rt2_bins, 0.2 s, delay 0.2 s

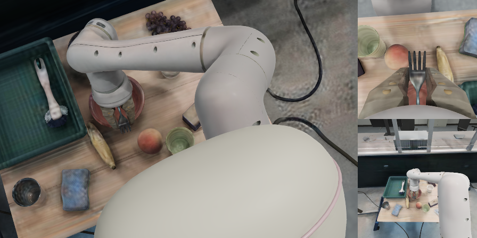R 492 30 141, -41 5 -91, 11 99 0, 26. Camera 122 33 1277, 27 -12 -96, -41 -91 0

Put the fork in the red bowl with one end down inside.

0 128 128 123 128 128 128 255
